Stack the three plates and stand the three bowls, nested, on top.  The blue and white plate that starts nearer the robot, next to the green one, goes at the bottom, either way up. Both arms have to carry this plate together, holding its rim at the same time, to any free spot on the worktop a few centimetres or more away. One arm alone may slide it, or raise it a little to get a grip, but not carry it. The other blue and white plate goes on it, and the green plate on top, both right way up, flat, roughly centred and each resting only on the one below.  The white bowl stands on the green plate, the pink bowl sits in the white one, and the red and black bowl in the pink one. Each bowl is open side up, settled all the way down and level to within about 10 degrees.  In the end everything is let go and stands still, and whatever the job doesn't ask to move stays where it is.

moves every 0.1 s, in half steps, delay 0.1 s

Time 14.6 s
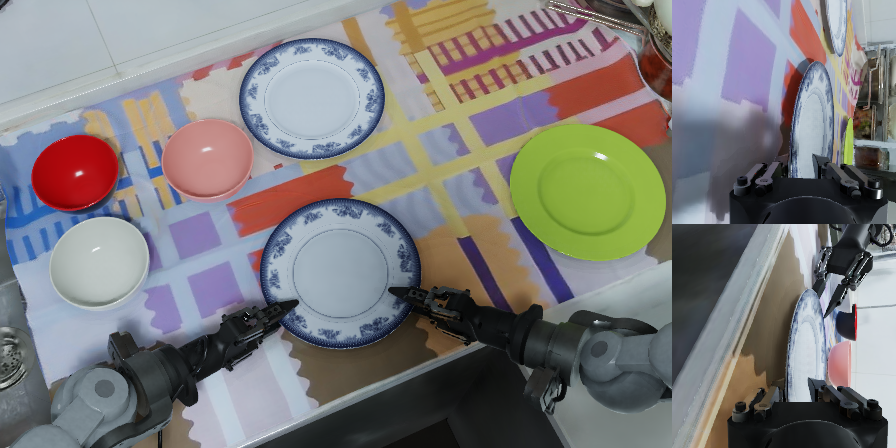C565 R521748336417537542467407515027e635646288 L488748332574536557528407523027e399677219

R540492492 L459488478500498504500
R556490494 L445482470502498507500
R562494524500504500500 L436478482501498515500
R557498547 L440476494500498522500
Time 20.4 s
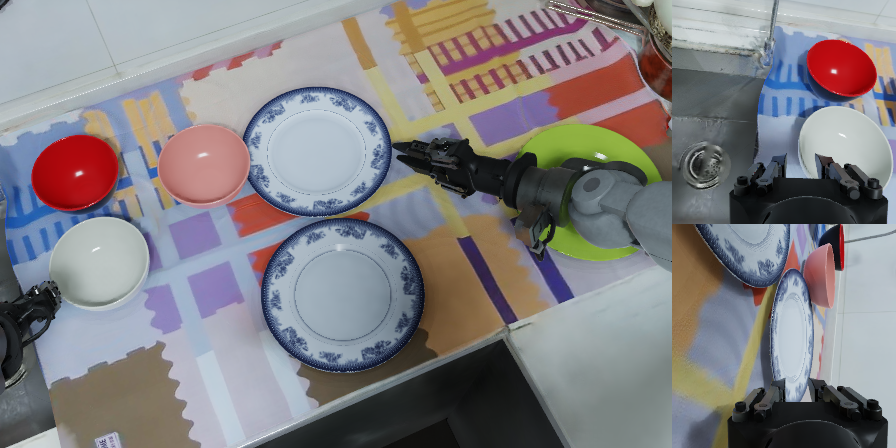C565 R523741386419536545467407516027e624650300 L407732332494580559590478538034e383646207

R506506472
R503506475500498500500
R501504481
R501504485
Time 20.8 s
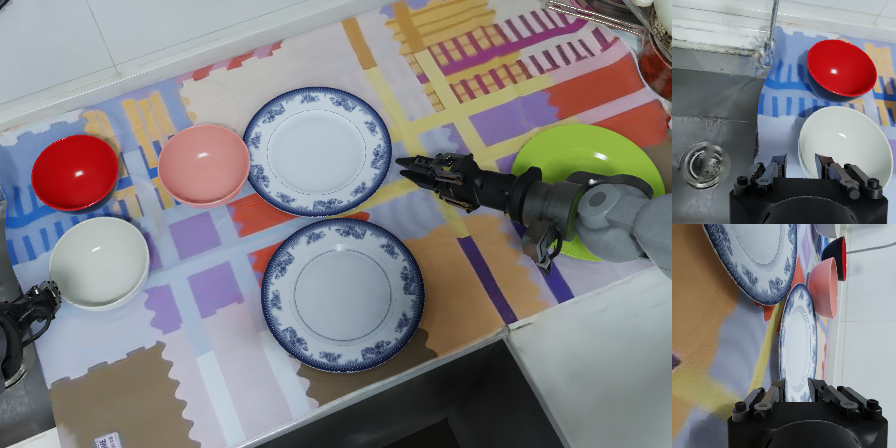C565 R524742382418537544467407516027e626650298 L407732332494580559590478538034e383646207

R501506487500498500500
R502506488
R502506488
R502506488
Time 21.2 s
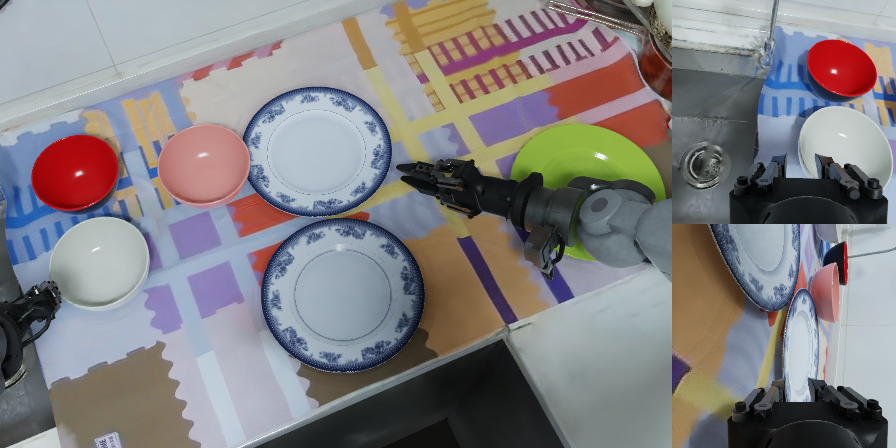C565 R524742380418537543467407515027e627649298 L407732332494580559590478538034e383646207

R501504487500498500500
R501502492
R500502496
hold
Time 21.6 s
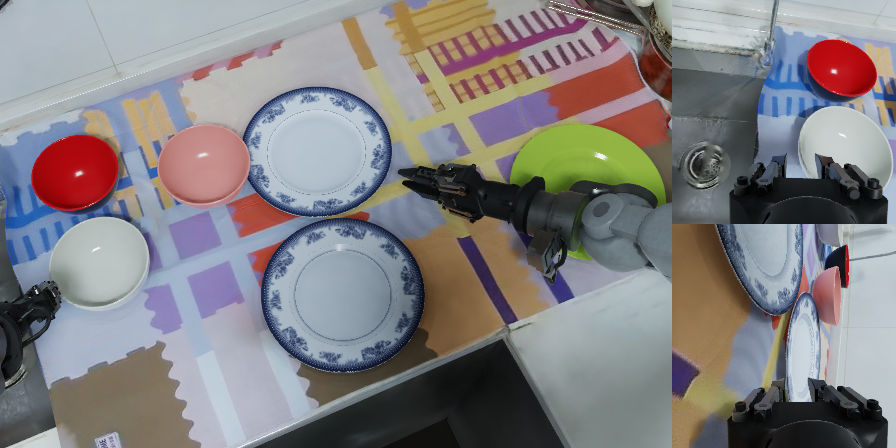C565 R525743379417537543467407515027e626650298 L407732332494580559590478538034e383646207

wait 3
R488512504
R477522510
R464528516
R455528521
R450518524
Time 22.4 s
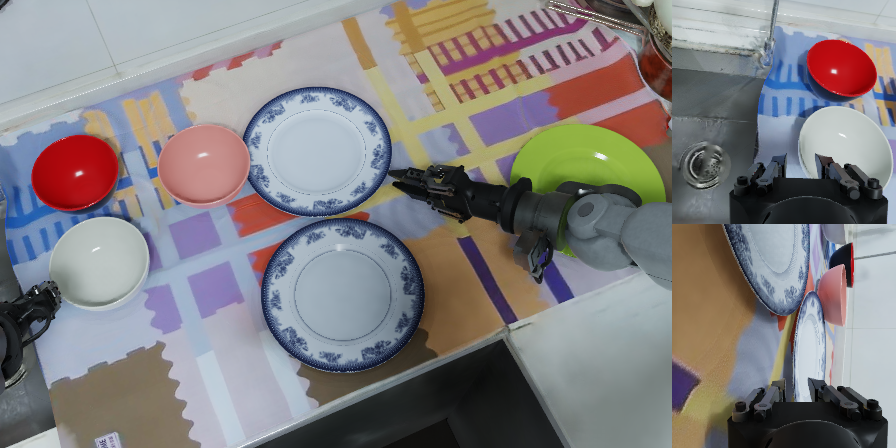C565 R519748381417537543467407515027e622653301 L407732332494580559590478538034e383646207

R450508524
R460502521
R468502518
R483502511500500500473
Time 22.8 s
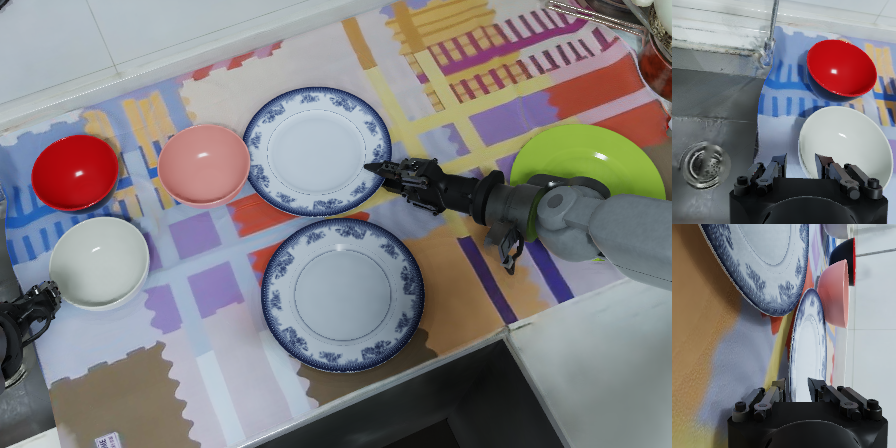C565 R511749385417536543467407515027e617657304 L407732332494580559590478538034e383646207

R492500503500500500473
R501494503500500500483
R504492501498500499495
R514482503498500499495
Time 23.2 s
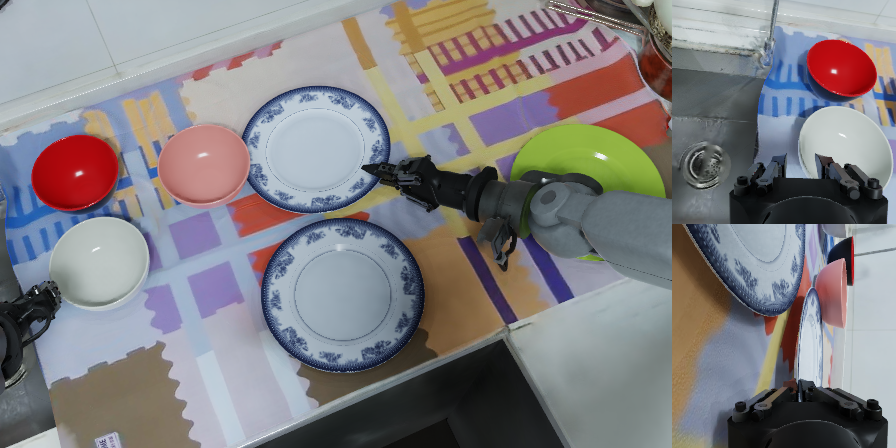C565 R510748386417536542468407515005e617656304 L407732332494580559590478538034e383646207

R522474504
R526462506502502501496
R523450507504502506496
R515444506505502508496
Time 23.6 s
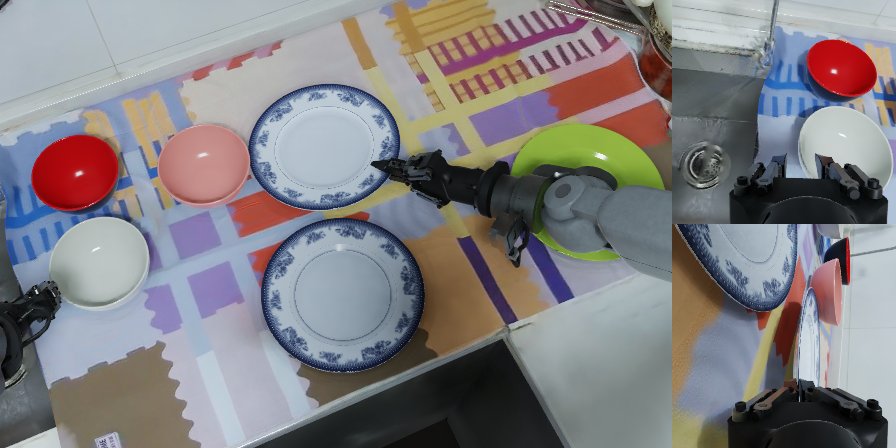C565 R514743385417536542468407515005e620653302 L407732332494580559590478538034e383646207

R510442506506500511496
R502460505505500508496
R500480506
R496488505
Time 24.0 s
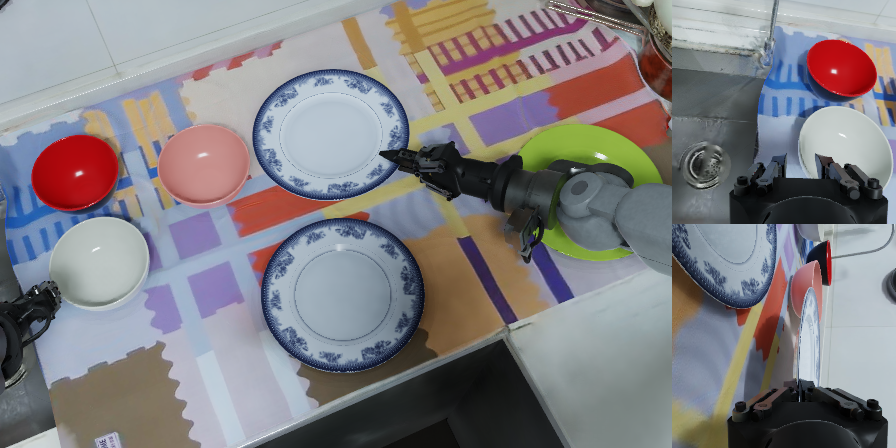C565 R516737385415531543471405513005e623651301 L407732332494580559590478538034e383646207

R498490506
R499490508
R499490508
R499490508
R498490506
R498490506
R498492506
R498492506
R499492504
R499492504
R499492504
R499492504
R499492504
R499494504
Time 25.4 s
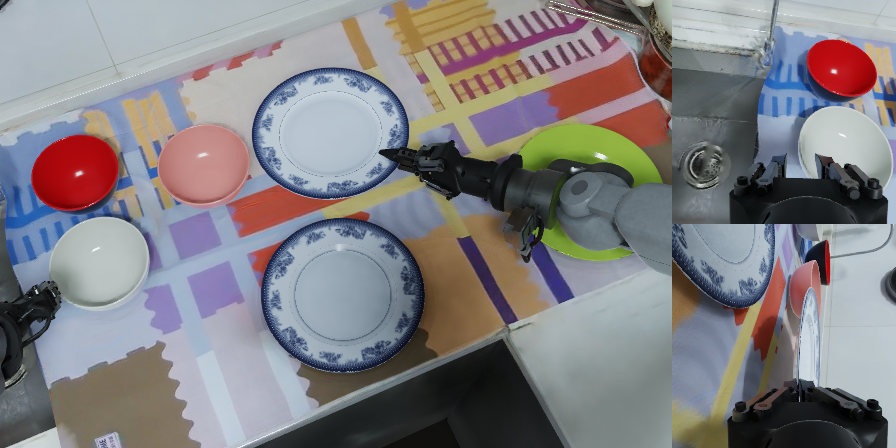C565 R516736385415531543472405513005e623651301 L407732332494580559590478538034e383646207

R499496504
R499496502
hold
hold
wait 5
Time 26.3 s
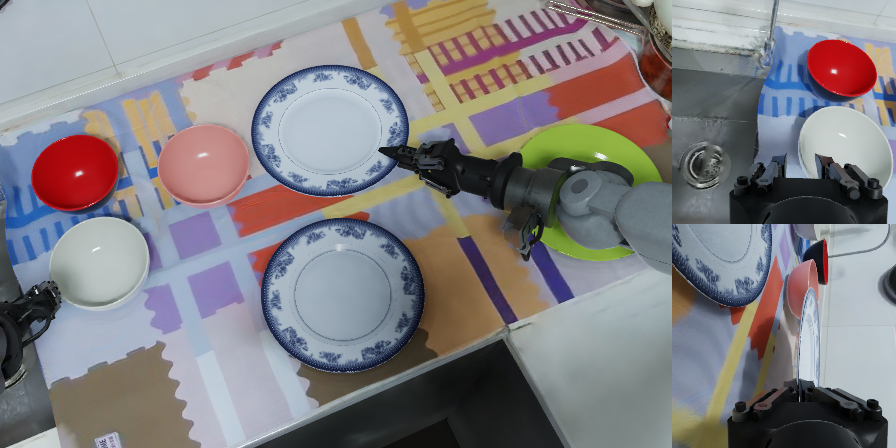C565 R516736386415530543472405513005e624651300 L407732332494580559590478538034e383646207

R500496483
R503492465
R506490440
R509492426
R509494420
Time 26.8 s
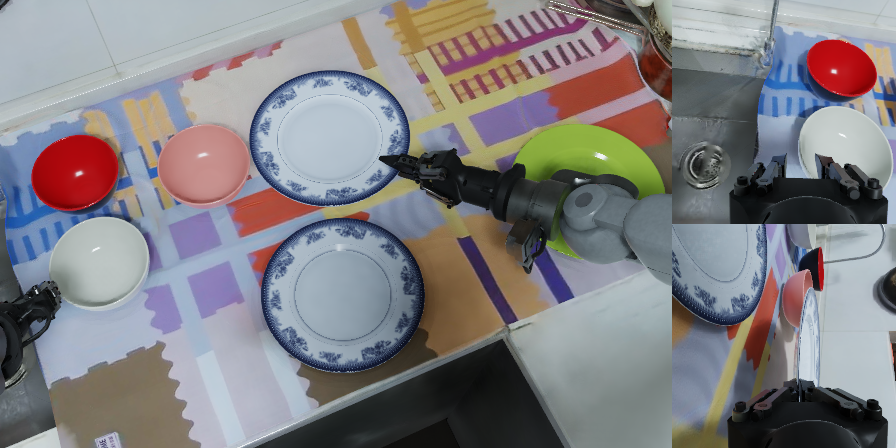C565 R516732377415530544473404512005e628648297 L407732332494580559590478538034e383646207

R511500421
R511504421
R510506418497500497496
R505506446
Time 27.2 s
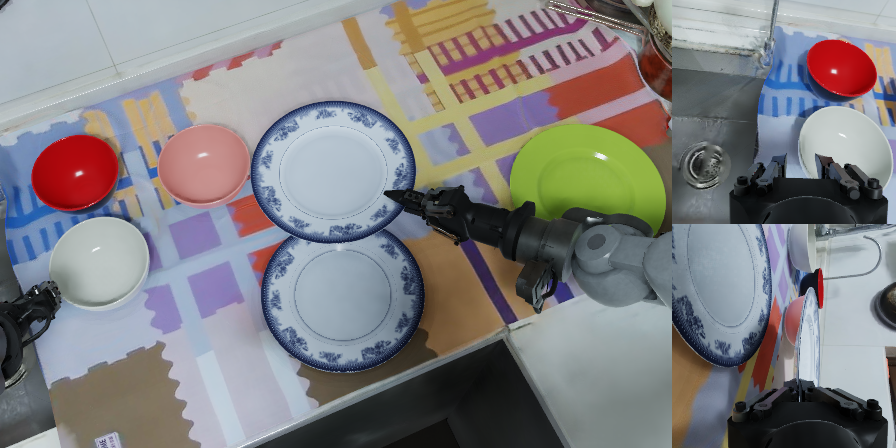C565 R517731362416530544472405512005e633644292 L407732332494580559590478538034e383646207

R505506446
R509508437
R509510416
R506510445
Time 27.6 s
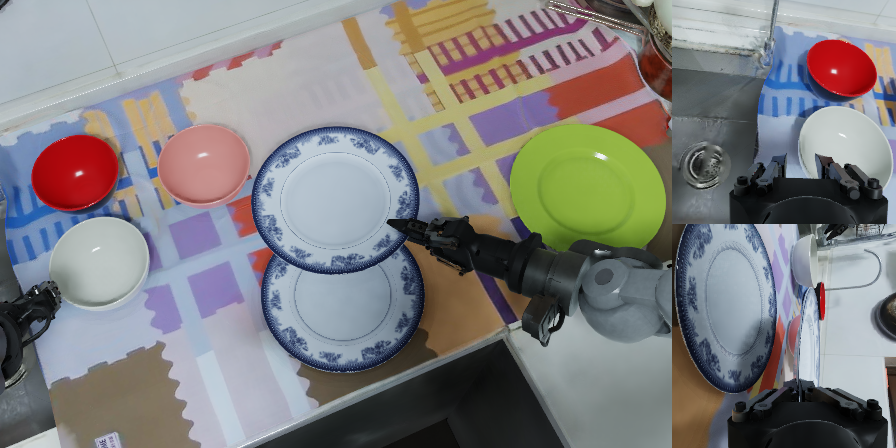C565 R518731351416531544472405512005e636642288 L407732332494580559590478538034e383646207

R505516448
R506524438
R507532419
R507538426
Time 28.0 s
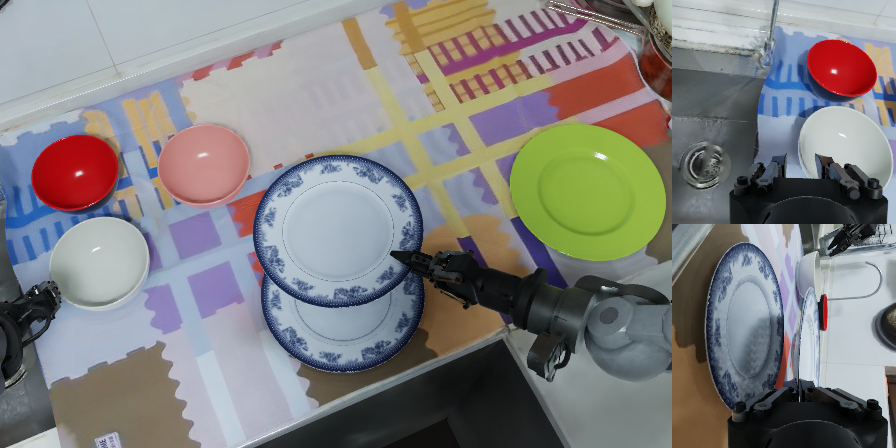C565 R519734341416531544472405512005e638642286 L407732332494580559590478538034e383646207

R506538440496498499496
R502538449
R501526464
R500526472497498497496
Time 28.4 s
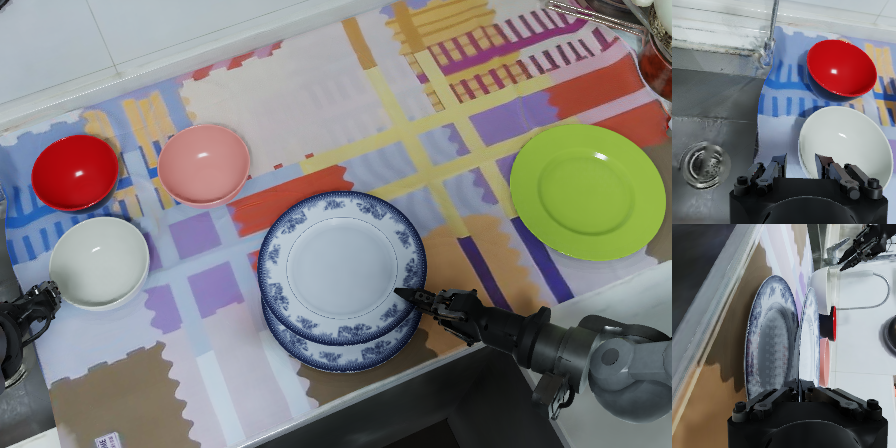C565 R520740332416532544471405513005e638643286 L407732332494580559590478538034e383646207

R501528481496500494496
R500526483496500494496
R499518485
R499518487
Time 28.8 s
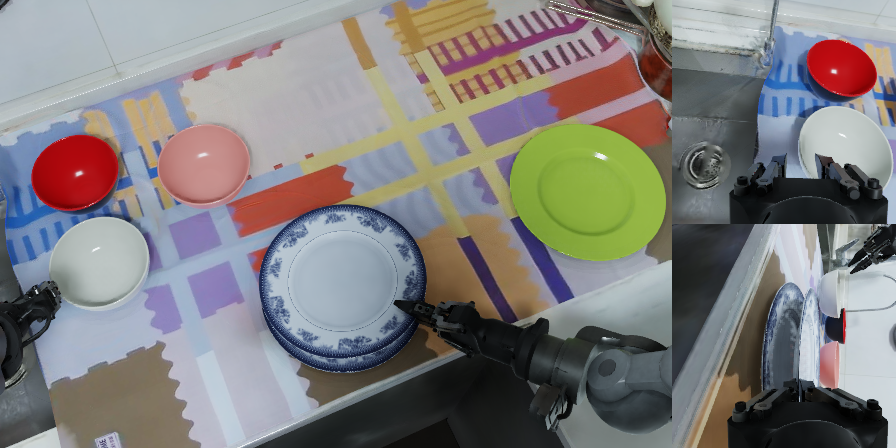C565 R520743330417535544469406515005e637644287 L407732332494580559590478538034e383646207

R501518487
R500516489499498497496
R501510492499498497514
R500504494498498499506
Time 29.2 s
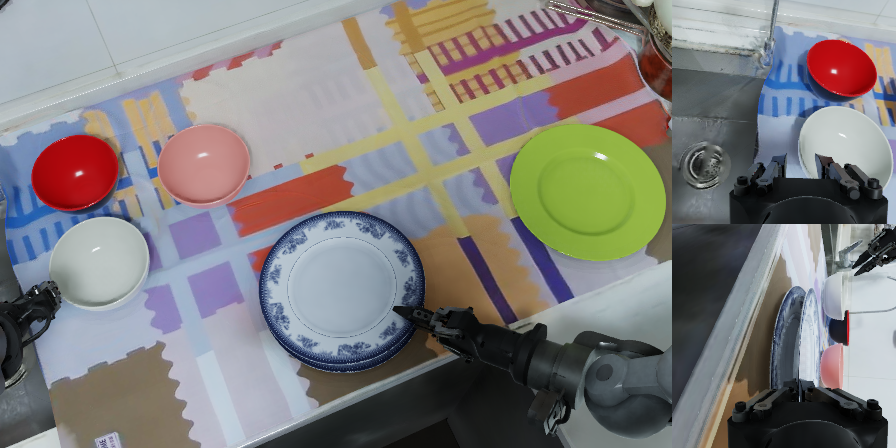C565 R520745329417535543468406515006e637644287 L407732332494580559590478538034e383646207

R500502496492500488508
R500500496488500476500
R498486499487500473508
R499484502487500473506
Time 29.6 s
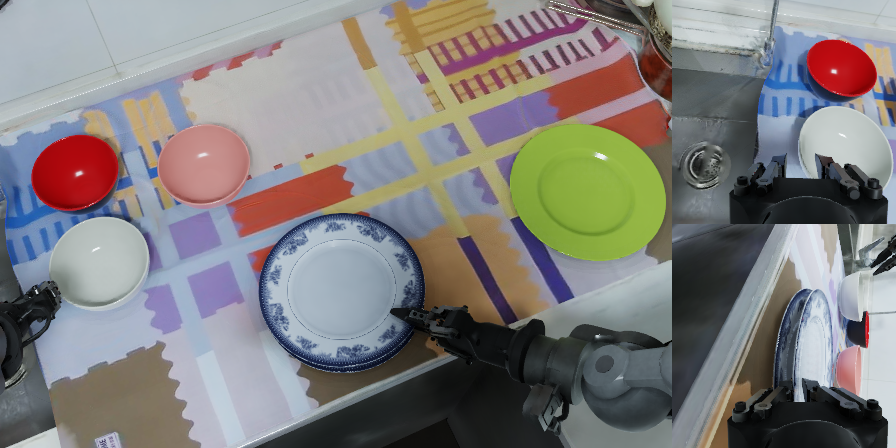C565 R520746328423550540455414522016e638641285 L407732332494580559590478538034e383646207

R497486501492498486500
R497490501
R503502499
R503504497
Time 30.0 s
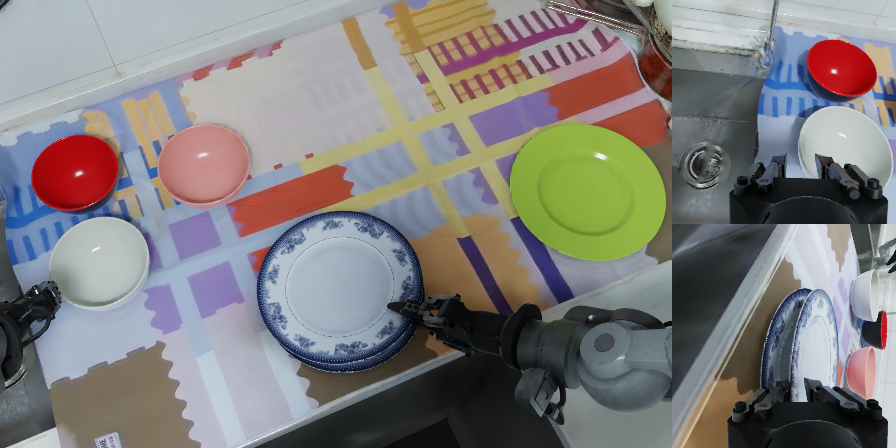C565 R520744329426556538450417524019e640638283 L407732332494580559590478538034e383646207

R503504497
R501506496
R501506496
R501506496
R501506496
R501506496
R501504496
R501504496
R501502496
R509502493
R520504488
R538504478
R552502471
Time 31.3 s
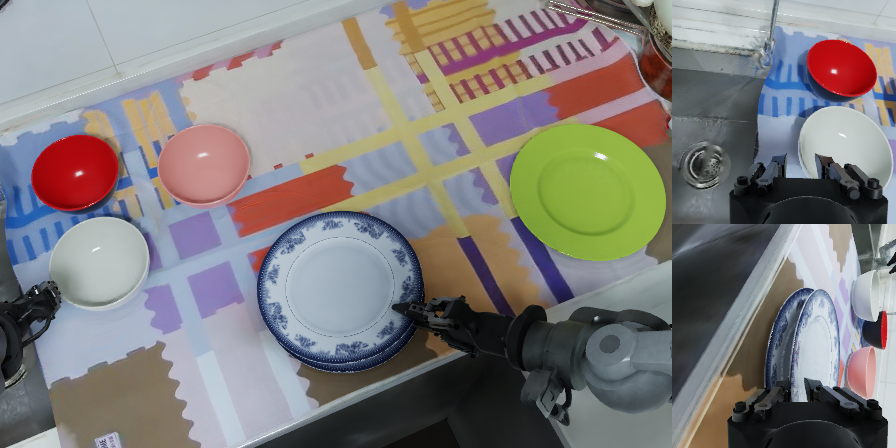C565 R523744327426555537450417524019e642636281 L407732332494580559590478538034e383646207

R567500476500506500500
R577496484502510501500
R564500488501508498500
R564502501501512498500
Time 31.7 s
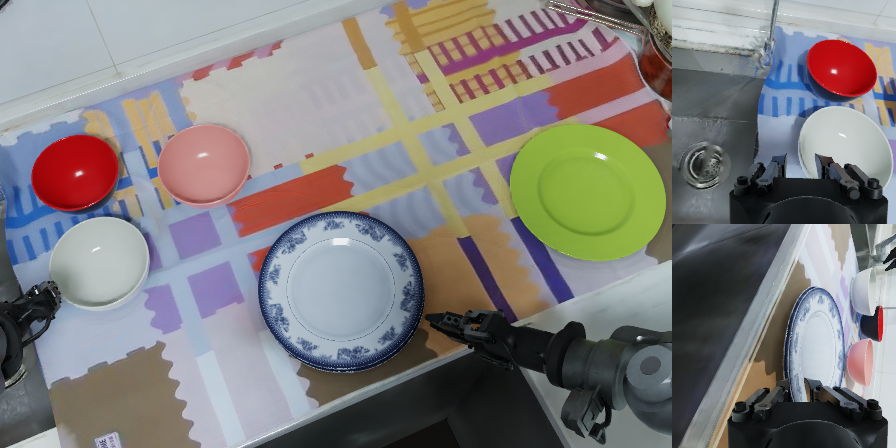C565 R535743324427554541452416525019e645630275 L407732332494580559590478538034e383646207

R569500511501516503500
R580506515502518501500
R555508508501512498500
R552506509502512501506
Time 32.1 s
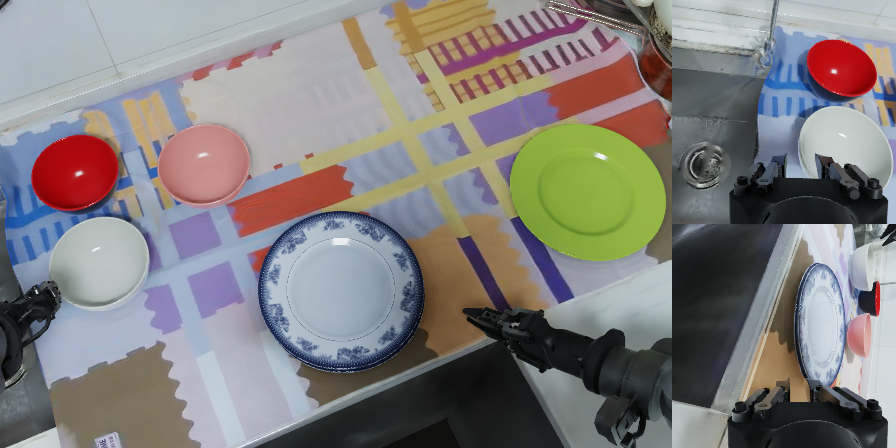C565 R547742327430552549456415528019e647627271 L407732332494580559590478538034e383646207

R565504516503516503506
R583512519504520501500
R554510510503512499500
R552510509500512500500
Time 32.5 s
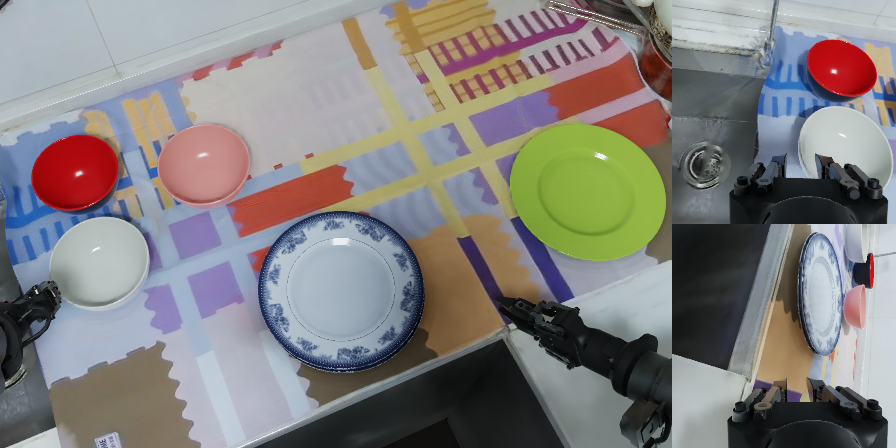C565 R558742330434549558461413530025e647625270 L407732332494580559590478538034e383646207

R565504516501516503500
R581508518502520501500
R552508509502512501500
R550506508502512501500
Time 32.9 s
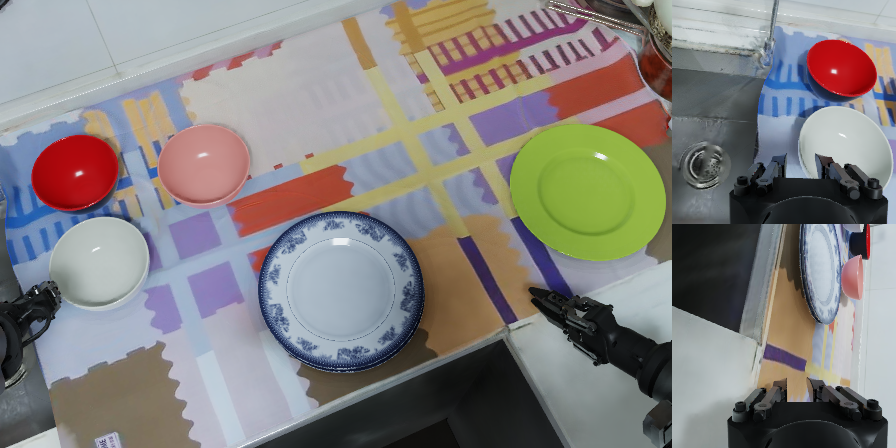C565 R569742334440546565466411531025e647624269 L407732332494580559590478538034e383646207

R563506515504516501500
R577508517504518501500
R552508509500512500500
R548508508500512500500
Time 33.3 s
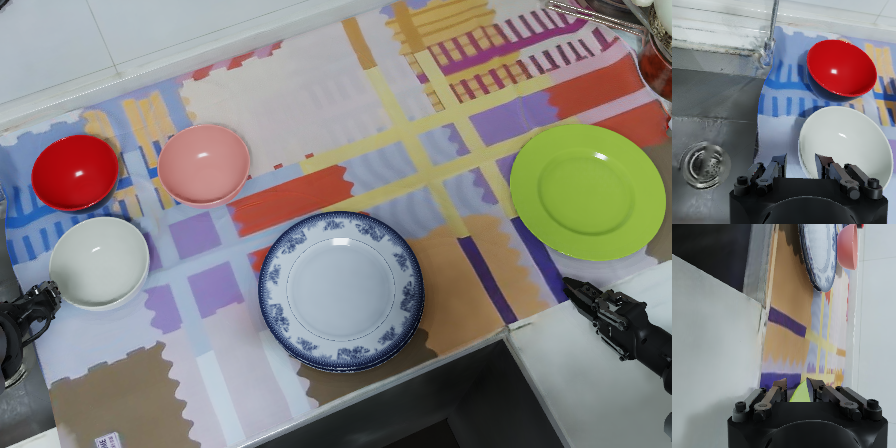C565 R580742338446543572471410532025e647624270 L407732332494580559590478538034e383646207

R561504515503516503500
R575508516503518503500
R548510508500510500500
R543508506500510500500
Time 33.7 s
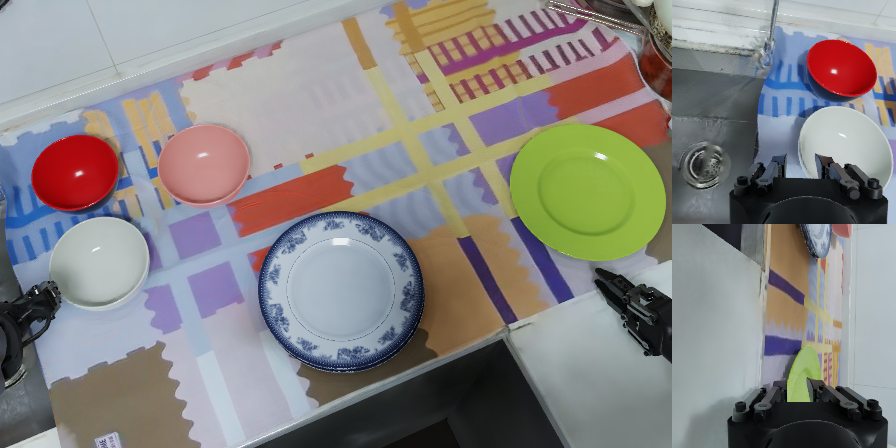C565 R591742341453540579477408533025e647625270 L407732332494580559590478538034e383646207

R548504510501512503500
R548506508501512503500
R540506507502510501500
R530506505500508500500
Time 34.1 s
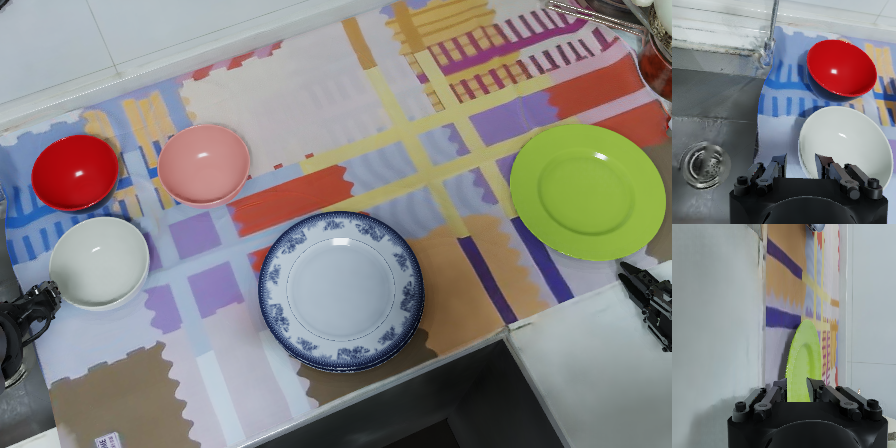C565 R600742344459537583482407533025e647625271 L407732332494580559590478538034e383646207

R521506502
R517504500500504500500
R519504501
R515506499500504500500
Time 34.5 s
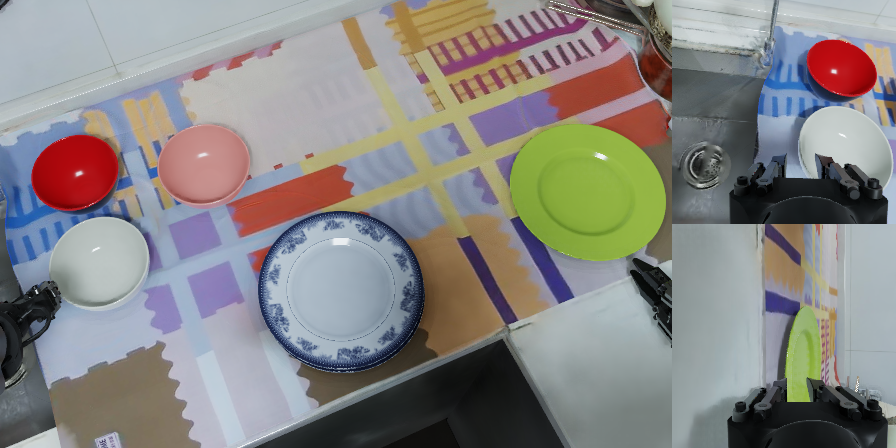C565 R603743345461537585483407533025e647626271 L407732332494580559590478538034e383646207

R515504501
R511504498
R515504499500502500500
R515504499500504500500
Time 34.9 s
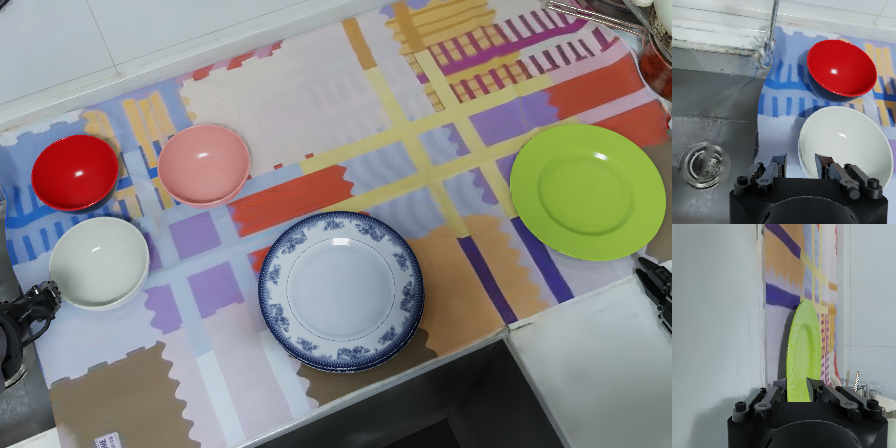C565 R606742346463536586484407532025e647626272 L407732332494580559590478538034e383646207

R511504500
R505502498
R503502497
R503502497
R503502497
R503502497
R503504497
R503502499
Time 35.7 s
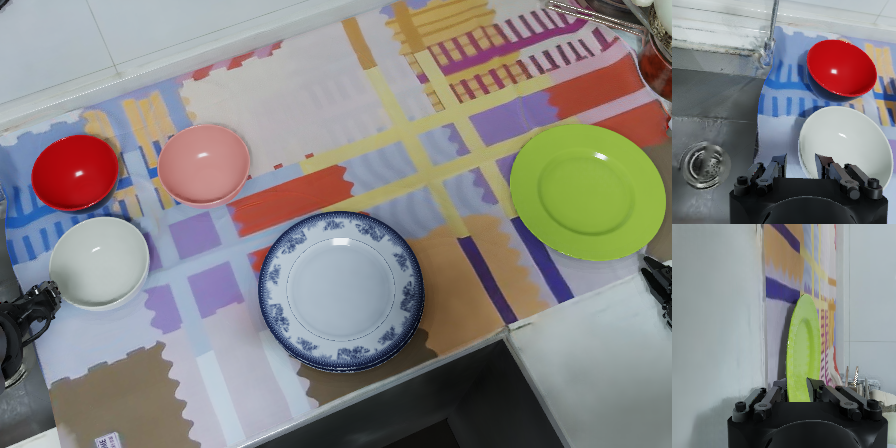C565 R607743345464536586484407533025e646627272 L407732332494580559590478538034e383646207

hold
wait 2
R496512511
R491524522
R482530536
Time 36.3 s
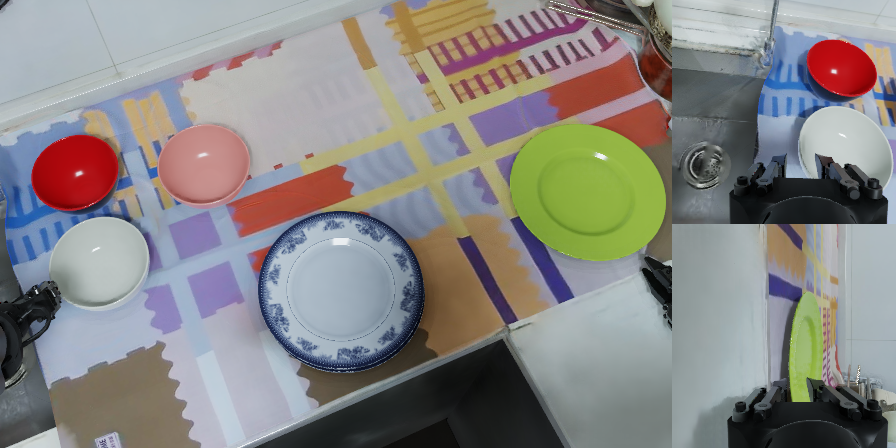C565 R607745347464537586484407533025e646628273 L407732332494580559590478538034e383646207

R476530546
R474516552
R472506551
R478502541
